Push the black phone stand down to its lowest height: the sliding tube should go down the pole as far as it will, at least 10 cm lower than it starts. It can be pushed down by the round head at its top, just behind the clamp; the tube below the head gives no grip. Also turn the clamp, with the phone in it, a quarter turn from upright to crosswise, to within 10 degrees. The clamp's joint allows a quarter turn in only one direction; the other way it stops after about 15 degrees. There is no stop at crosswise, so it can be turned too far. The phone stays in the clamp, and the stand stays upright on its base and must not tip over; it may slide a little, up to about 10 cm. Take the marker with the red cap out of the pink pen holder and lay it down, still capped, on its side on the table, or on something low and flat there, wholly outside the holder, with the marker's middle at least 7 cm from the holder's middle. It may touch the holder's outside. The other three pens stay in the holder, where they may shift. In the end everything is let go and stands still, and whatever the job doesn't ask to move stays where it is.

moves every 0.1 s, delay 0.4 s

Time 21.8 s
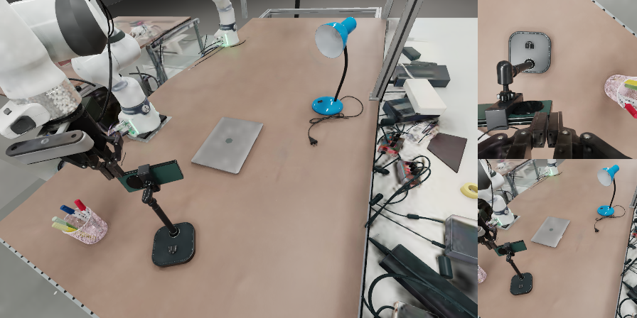C547 R410597335500600500402499480000e370491443

R501490500
R500480500
R492478500502504498534
R483478500504507497534
R465491498508515495532
R453504497511521492522
R439516495513527490513
R431524494514530489500
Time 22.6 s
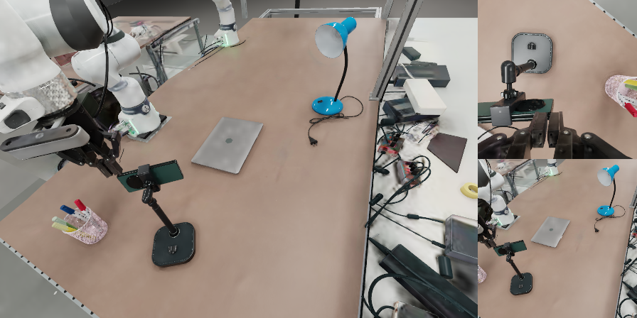C547 R407592335502600500401502483017e368490444

R428530493515531489500
R428533492516531489500
R430533491516530490500
R431531488516529491500
R439527485514526493500
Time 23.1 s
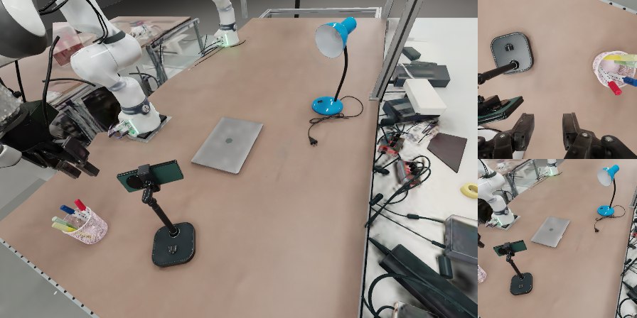C547 R386596335518598510403517515034e365491441

R447526484513523494500
R466528486510516496500
R481531489508511497500
R496528491506506499500
R505524493504503500500
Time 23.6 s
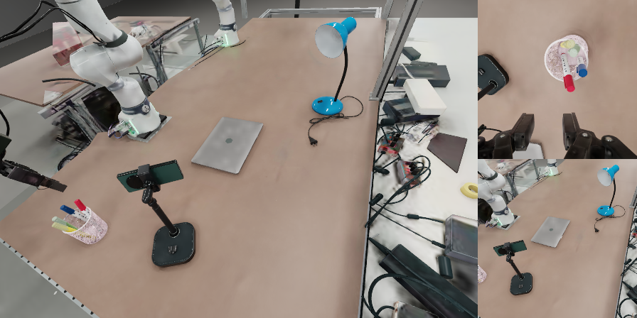C547 R360608336539591515419526553034e367495430

R506514492
R505506491
R502501490
R501500490
R501500490
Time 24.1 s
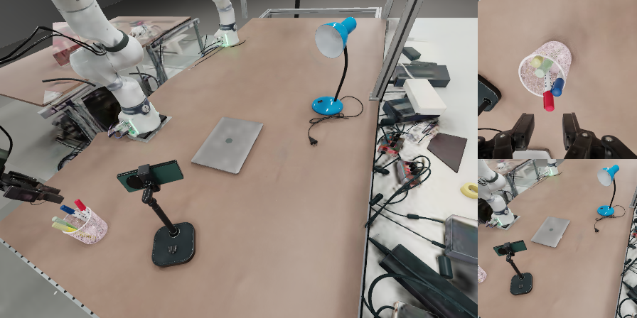C547 R356618336543588517426524563034e370499421

R501500490
R501500490
R501500490
R500500491
R499501494
R499502497
hold
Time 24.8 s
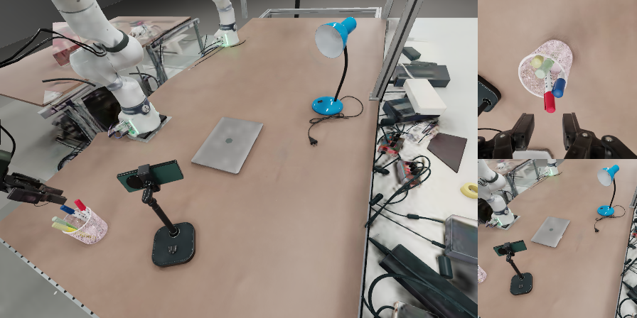C547 R357618335544588517427525563034e371500420

hold
R501499502
R501498502
R501498502
R500498502
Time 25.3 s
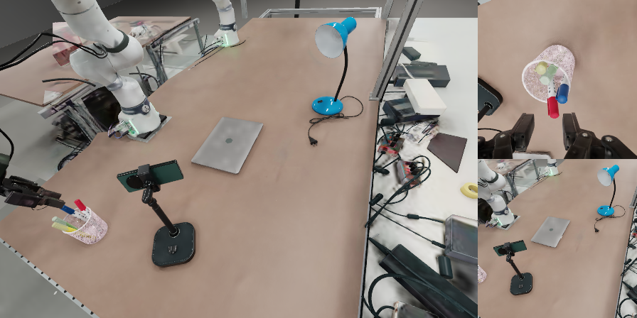C547 R356619333543589516426524563034e372501418

R500498502
R500499502
hold
hold
hold
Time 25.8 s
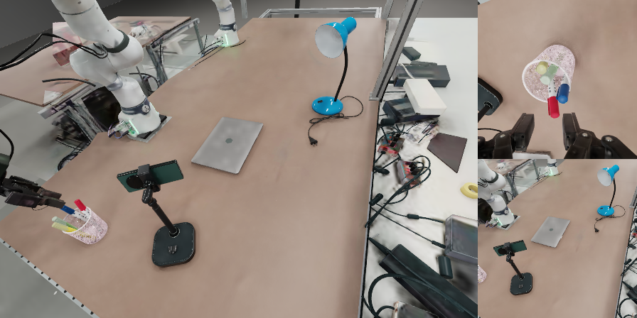C547 R357619333543589517426524563034e372501418

R500504503498498496500
R500508505495497492500
R501516507494497490500
R502523510494497490500
R507528512496498493500
R512530510498499496500
R514527507
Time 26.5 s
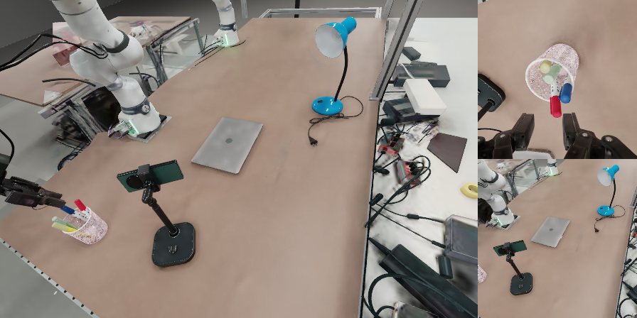C547 R357619333547587515426530560034e372501417

R514524504
R509517503
R504510503
R501506502
R500503502
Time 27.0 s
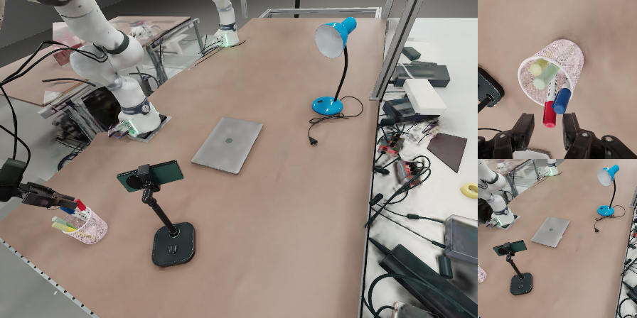C547 R361628336552584514427536558034e373503415

R501503502
R501503502
R501503502
R501503502
R501503502498501500466
R501502503499501499466
R502500503499501499467
R501498502499501499480
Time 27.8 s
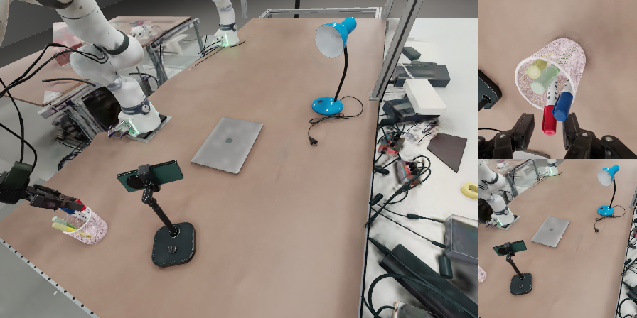C547 R362630336552584514426535558034e373504414

R501498502499501499484
R501498502499501499484
R501498502499501499484
R501498502
R501498502
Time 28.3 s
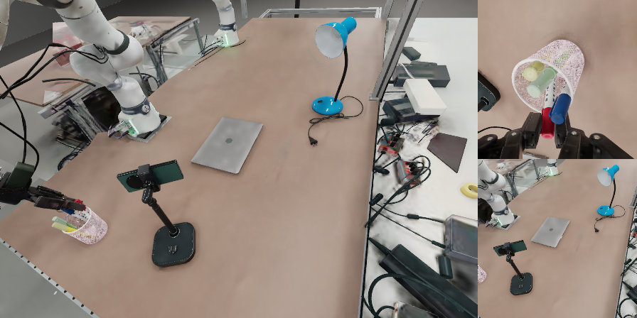C547 R362631336552585514427535558017e373504414

R501498502
R502498502
R500489504
R499481506
R497469510
R494460514
R491447520
R491437524
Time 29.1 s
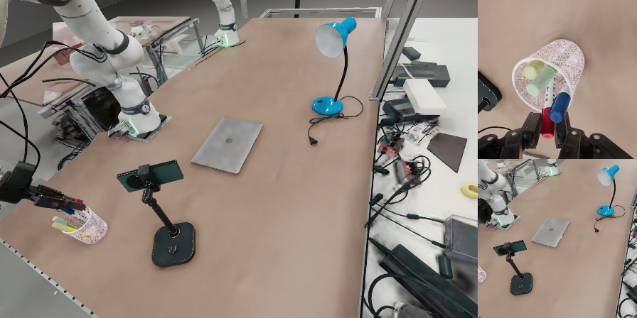C547 R362630336553584512428537558017e371502416

R494437525503501500490
R496442524503501500490
R499456521503501500490
R499468518504500501490
R500483514505500502490
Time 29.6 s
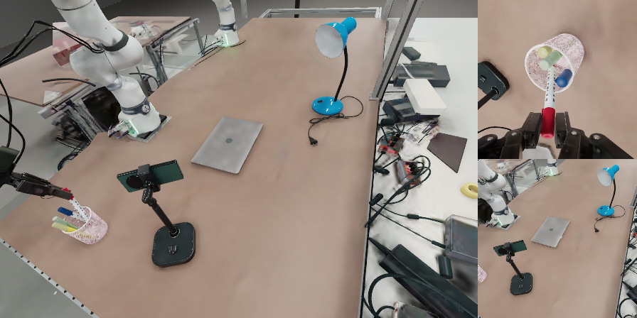C547 R358614339552585510427538556017e366496427

R499492511505500502490
R499498508505500503490
R498500508505500503490
R497499507505500503490
R497498506505501503490
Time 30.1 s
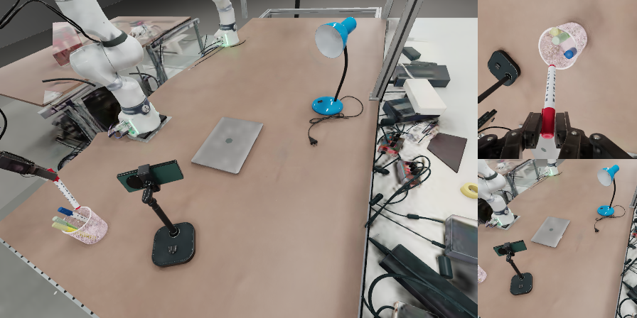C547 R358602343554583509428541556017e360492438

R496498505505501503490
R496498505505501503490
R496498505505500503490
R497498505505500503490
R497498505505500503490
R496498505505500503490
R496498505505500503490
R497497506501497503490
R497496508497493503490
R499494510489487502490
R500492512482481502490
R502494515477477501490
R505495517474475500490
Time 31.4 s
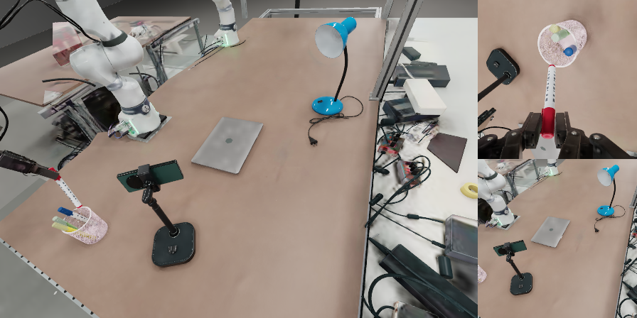C547 R358602344554584510427541554016e359492440

R507501517472474499490
R507506517472474499490
R507514516472473499490
R506520515473473500490
R505524514473473500490
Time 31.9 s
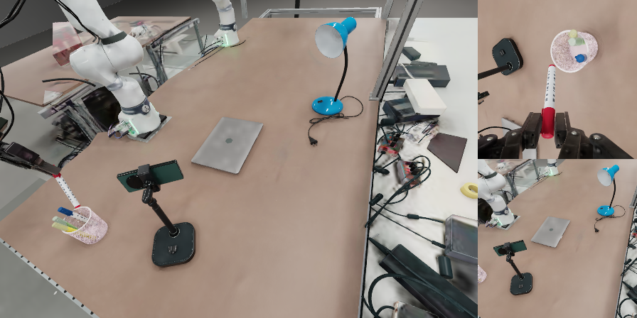C547 R358602347551586499416551519016e354490451

R506526512473474499490
R507525511472474498490
R508524509472474497490
R508523508472474497490
R508522506472475496490
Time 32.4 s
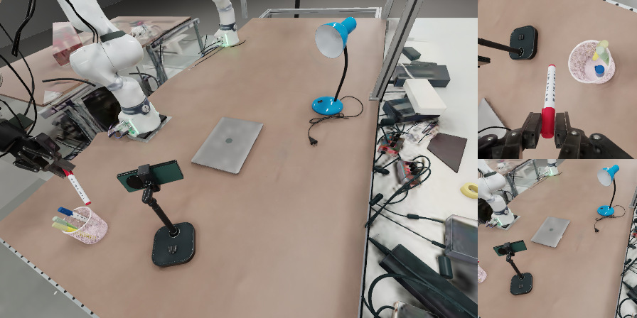C547 R360611352554583486418548471016e345491462

R508522504472475496490
R507522503471475496490
R506520502473477496490
R506518500474478496490
R505519498477482496490
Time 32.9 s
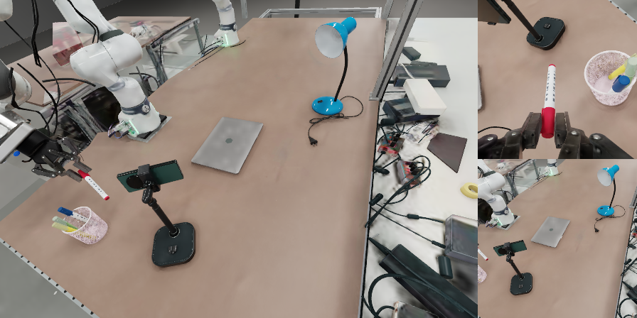C547 R362622358561576478436531429016e336495464

R502523496480484497490
R499535495486489498490
R498545493490493498490
R496546491494497499490
R494543488496499499490
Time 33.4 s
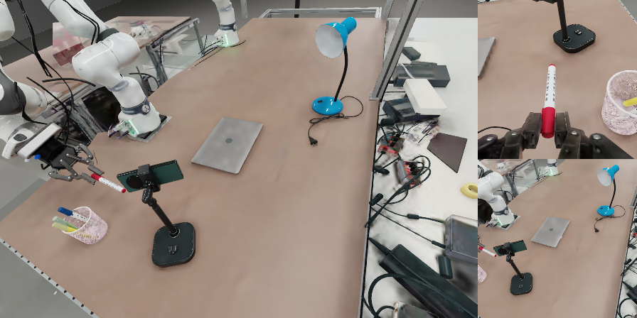C547 R365632362570567475461507408016e321503462

R491534486
R487528484
R484522484
R482519485
R482513486
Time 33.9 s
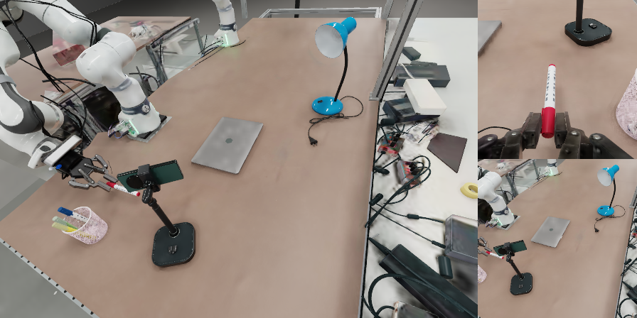C547 R368648364573564475466502406016e308514456

R481509487
R481506487499500503490
R481505488499500503490
R481505488499499503490
R481505488499499503490
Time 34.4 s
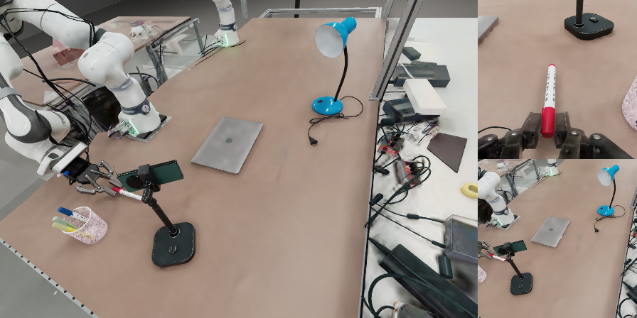C547 R369653363574562474466502406016e302520453

R481505488499500503490
R482505489499500503490
R482505489
R482505489
R482505489
R482505489
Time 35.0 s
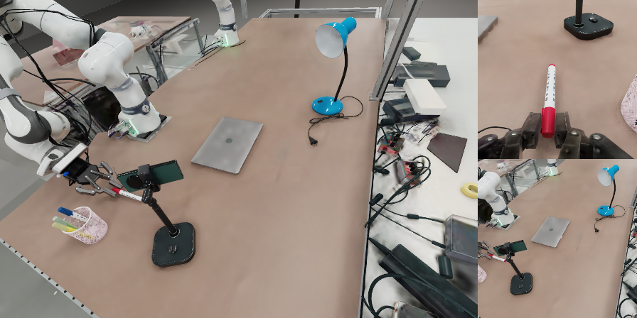C547 R369653363574562474466501406016e302521453

R482505489499500503520
R484504490500500502520
R489502493500500501520
R496499497501500500512
R496487501
R494476503
R489457505501500499528
R484443508502500500528
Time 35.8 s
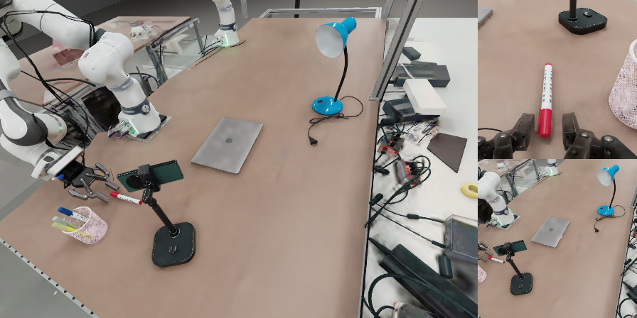C547 R364655360572564473466499406036e302520453

R480438514503500502527
R481442520505500503517
R487458524507500504507
R494473524507500503500
R500490521507500502500
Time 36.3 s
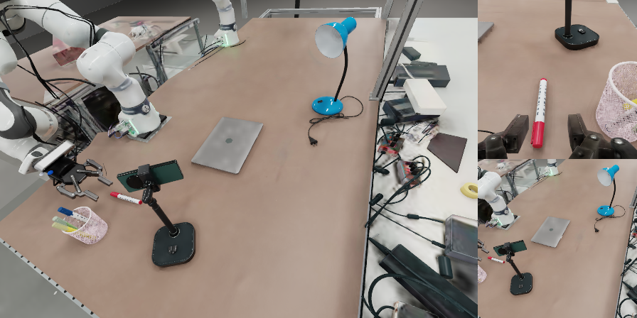C547 R361640356574560471466496406057e306516460

R504499518507501501500
R506503515507501500500
R507503514506501500500
R506503513506501500500
R505503513506501500500
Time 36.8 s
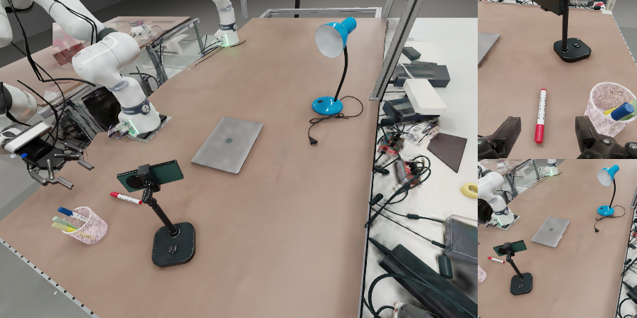C547 R356627359573562471467495406064e315507470

R505503513506501500500
R504503513506501500500
R505503513506501500500
R505503513506501500500
R504503513506501500500
R504503513506501500500
R504503513506501500500
R504503513506501500500
R504503513506501500500
R504503512505500501500
R502503508503500501500
R501502504
hold
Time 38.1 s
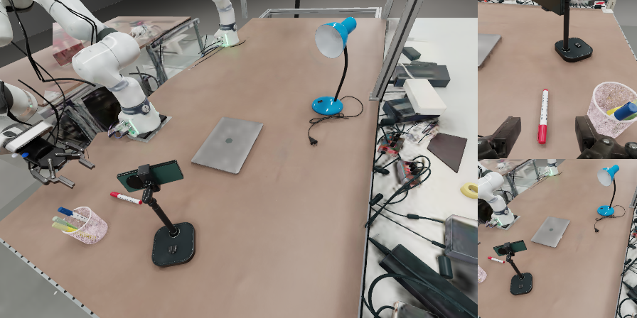C547 R357627361573563473466498406064e316506470

hold
hold
hold
hold
hold
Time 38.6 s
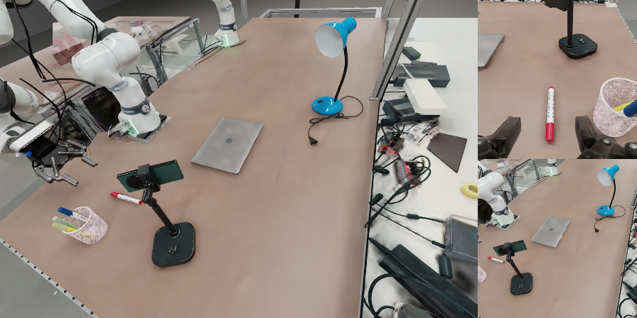C547 R358628362572564474466500406064e318505469

done
